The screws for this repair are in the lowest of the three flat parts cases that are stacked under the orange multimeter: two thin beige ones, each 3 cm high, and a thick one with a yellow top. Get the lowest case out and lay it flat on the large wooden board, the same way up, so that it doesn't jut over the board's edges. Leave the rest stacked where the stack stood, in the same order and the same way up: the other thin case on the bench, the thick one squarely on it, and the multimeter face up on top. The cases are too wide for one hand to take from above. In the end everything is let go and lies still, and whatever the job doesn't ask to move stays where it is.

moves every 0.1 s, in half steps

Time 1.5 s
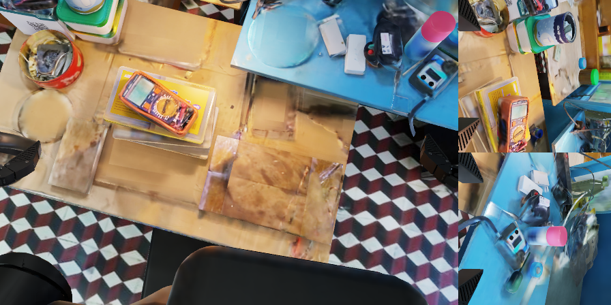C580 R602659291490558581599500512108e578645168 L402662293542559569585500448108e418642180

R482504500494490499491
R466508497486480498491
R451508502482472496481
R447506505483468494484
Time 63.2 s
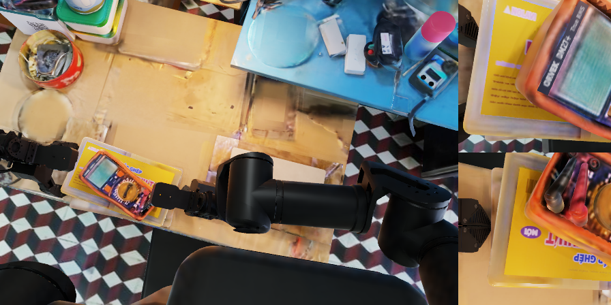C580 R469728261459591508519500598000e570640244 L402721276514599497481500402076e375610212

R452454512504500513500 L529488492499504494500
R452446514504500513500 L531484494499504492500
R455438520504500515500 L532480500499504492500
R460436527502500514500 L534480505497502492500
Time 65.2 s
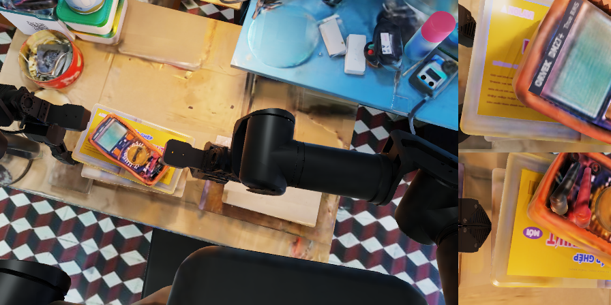C580 R478717280462592507519500598000e575631253 L411715295517599496480499402075e377614228

R469462536505500511500 L544494518499504490500
R469462534505500511500 L544496518499504492500
R469462536505498511500 L546496520499504492500
R469462536504498513500 L544494518499504490500
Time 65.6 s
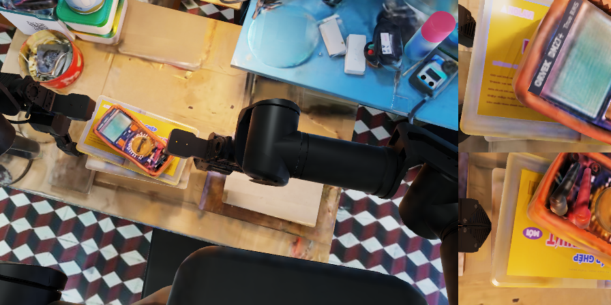C580 R480716284463593507520500598000e576629255 L413715300517598495480499402075e379617231

R469464536504498513500 L544496518501504490500
R469464532505498511500 L546496518499504492500
R471464534505498511500 L546496518499504492500
R469464534505498511500 L546496518499504490500
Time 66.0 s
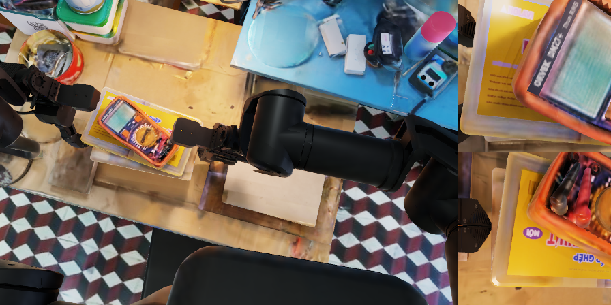C580 R483715289464593507520500598000e577627257 L416715305518598495480499402075e382621234

R467466534504498513500 L544498518499504490500
R467466534504496513500 L546498520499504492500
R471466534505496511500 L547496523501504492500
R469466532505498511500 L546496520501504490500
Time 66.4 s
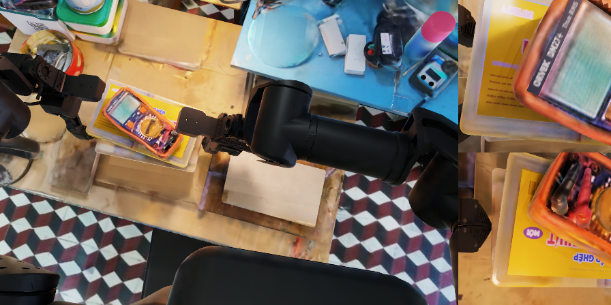C580 R485715294464593507520500598000e577624259 L418715310519598496480499402075e386625238

R467466532505498511500 L544498520499504490500
R467468532505496511500 L546498520499504492500
R469468534505496511500 L547496523499504492500
R468468530503496510500 L546498520499504492500
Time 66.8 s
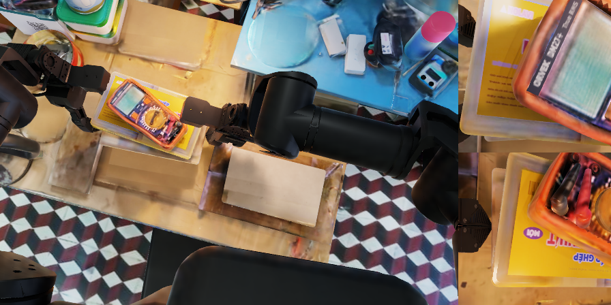C580 R488714299465593507520500598000e578622260 L421715315519598495480499402075e389627242

R468470530505496511500 L545500522501504490500
R465472532505496511500e494498503 L545500522501504490500
R466474530503496510500e492498503 L545502522499504492500
R466474528503498510500 L543500522499506492500
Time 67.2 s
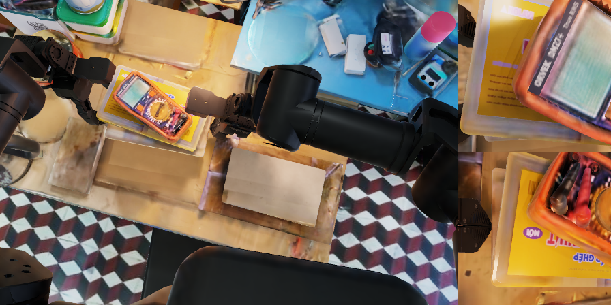C580 R491715304466594507520500598000e577622261 L424717320521598495480499402075e393630246

R462478525505496511500 L542508520501506492500
R461484523505496511500 L538514515501504492500
R461492519503496510500 L541520510499504492500
R459488517505494511500 L539514509499504492500
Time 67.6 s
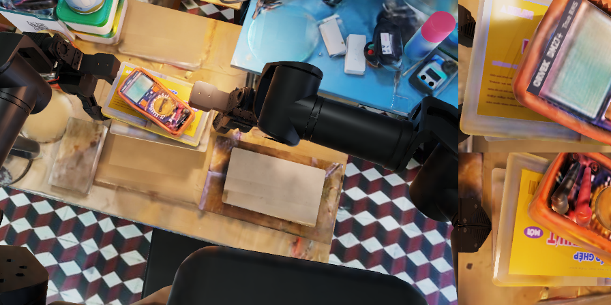C580 R492718307466594507520500598000e576622261 L425720323521598495480499402075e397632250

R456488510505494511500 L538514505501504492500
R453490506503496510500 L534516501501504492500
R451492502503496510500 L535516497499506492500
R451490502505494511500 L534512499501506492500
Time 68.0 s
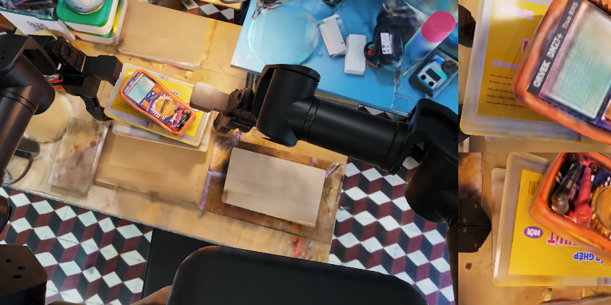C580 R492722308466594507520500598000e575623261 L425724324522597495480499402075e399633251

R453488504505494511500 L536510499501504492500
R453488502503496510500 L535510497499504492500
R451486502503496510500 L535510497499506492500
R451484504503496510500 L534506499501506492500
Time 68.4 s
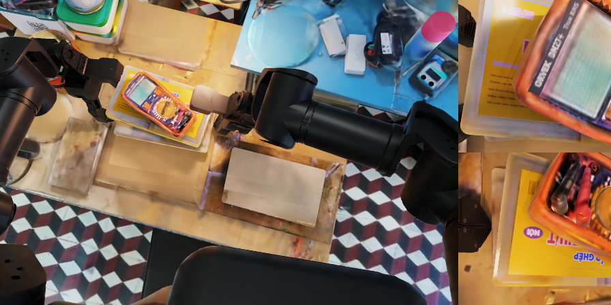C580 R492724308467594507521500598000e574624260 L425727323522597495480499402075e401633252

R453484504503494510500 L536506499501504492500
R453482504505494511500 L536506499501504492500
R451482502505496511500 L536504499501506492500
R451480504502496512500 L534502501501506492500
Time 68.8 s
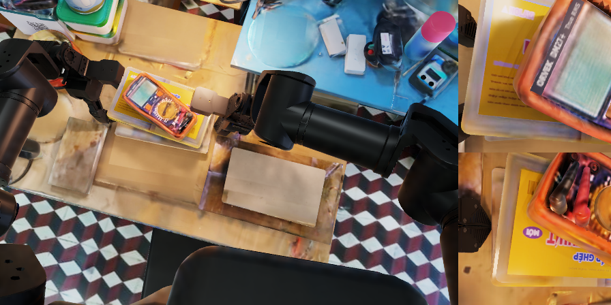C580 R492726308467594507520500598000e573624260 L425729324523597495480500402075e401634253

R453478504502496512500 L533502498501504494500
R457478504505496511500 L531502498501504494500
R459478503503496508500 L531502498501504494500
R461478503503496508500 L529504496
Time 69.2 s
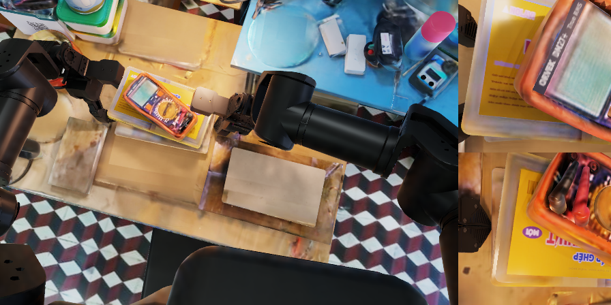C580 R492727308467594507521500598000e573624260 L425729324523597495480500402075e402634253

R464480501503496508500 L527504496499504496500
R466482501503496508500 L525504495
R470484500503496506500 L525504495
R472486500501496506500 L523504495
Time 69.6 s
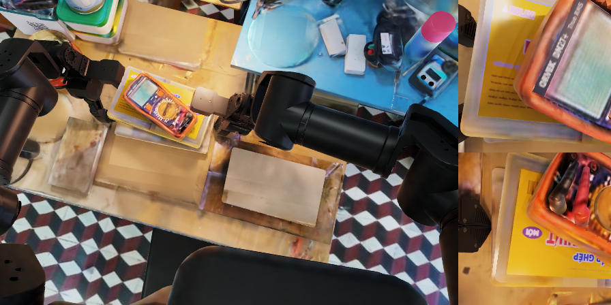C580 R492727308467594507520500598000e573625260 L426729324523597495480500402075e402634253

R472486500501496506500 L521504495
R472486500501496506500e497508494 L521504495
R472486500503496506500e497508494 L521502495
R472486498501498508500 L521502495
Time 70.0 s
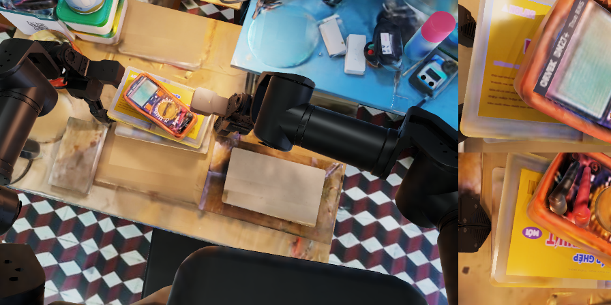C580 R492727308467594507520500598000e572625259 L426730324523597495479500402075e402634253

R472486498501498508500 L521502495
R472484500501498506500 L521502495
R472484498501498506500 L521502495
R472484498501498506500 L521502495
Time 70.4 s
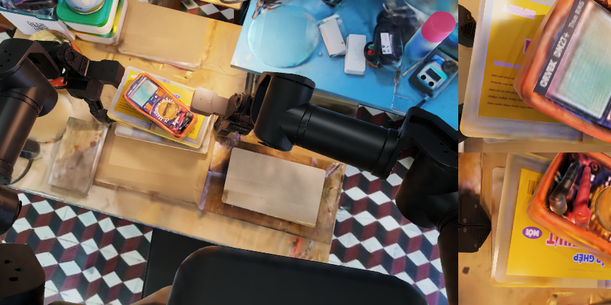C580 R492727308467594507520500598000e573625259 L426730324523597495479500402075e402634253

R472484500501498506500 L521502495
R472484500501498506500 L521502495
R484490498 L513502496500502500500
R494494497499498504500 L504502497
R504496499500500502500 L494500499500500500500
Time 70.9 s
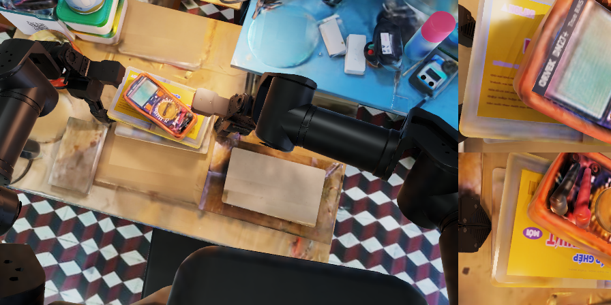C580 R492727308466594507520500598000e574625259 L426730324523597495479500402075e402634253

R514498498500500498500 L484500500
R521478497 L479480503
R521454497 L479460507
R521428493500500502514 L479438507
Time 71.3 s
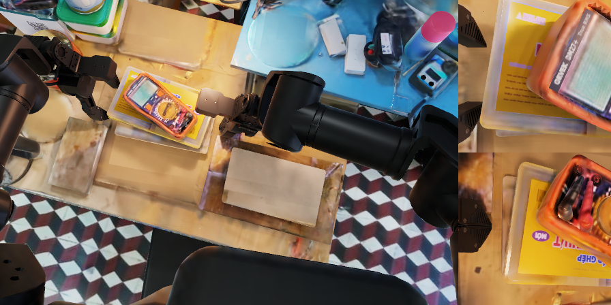C580 R496722305467594506520500598001e579623259 L422724324523597495480500402075e399632253

R524414485502500502507 L478428501
R522412475502500502540 L478426499502500502517
R515414462502500502540e545494484 L483428494500500502517
R506446473502500502540e526504485 L491454493500502500529
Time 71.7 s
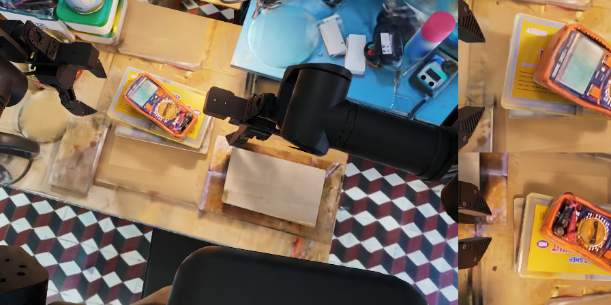C580 R501706300467594507520500598038e588620258 L417710324522597495480500402090e393627249

R496478483502500502540 L496478497502500500521
R499494490500500500540 L501492494500500500514
R497494492500500502540 L501490496500500500506
R499494494500500502539 L499492496
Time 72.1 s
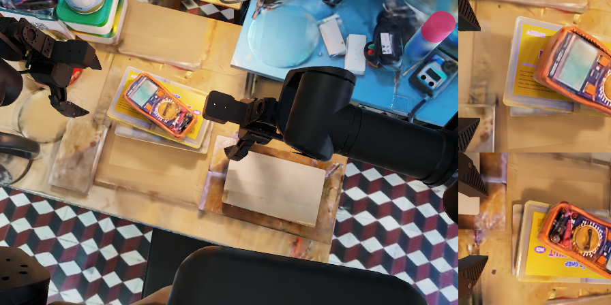C580 R500704297467594507520500598086e589621257 L417707324522597496480500402108e391626248

R499496492500500500527 L499492496
R499494494500500500515 L499492496
R497494492500500500505 L499492496
R497494494 L499492496
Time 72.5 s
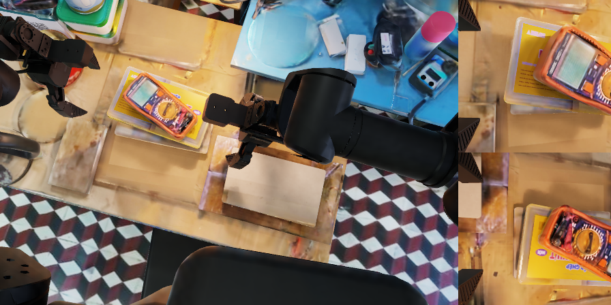C580 R501704296467594507520500598108e589621256 L417705323522597496480500402108e390626247

R497494494 L499492496
R497494494e506492503 L498492498
R497494494e508490503 L498492498
R501494496 L501492496
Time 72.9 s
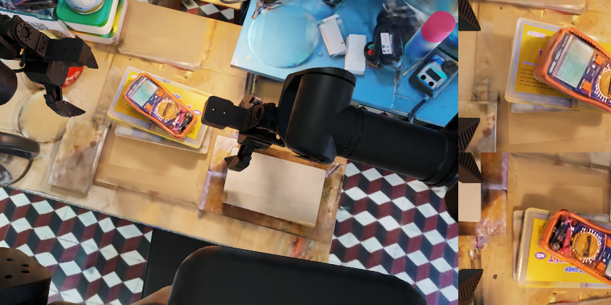C580 R500703294467594507520500598108e589621257 L416704323522597496480500402108e389625247

R499496492 L501494496e492486501
R499496494 L499494496e492486503
R499498496 L498498498
R500496500
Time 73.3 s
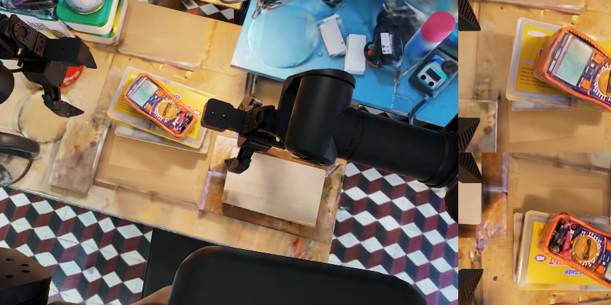C580 R500702293467594507520500598108e590621257 L416703323522597495480500402108e388623246

hold
hold
hold
hold
